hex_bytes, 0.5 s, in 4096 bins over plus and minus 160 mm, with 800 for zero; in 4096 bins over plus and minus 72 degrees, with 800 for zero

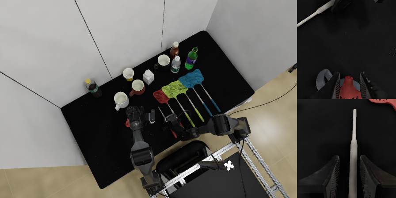R 92 1347 268, -49 66 57, 84 18 51, 26. L -43 1262 244, 24 97 -1, -5 0 -100, 25. Camera 1362, -1 96 29, 100 1 0

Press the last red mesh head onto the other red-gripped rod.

8038037F78057FC801C727FE7FE801800800800CC5
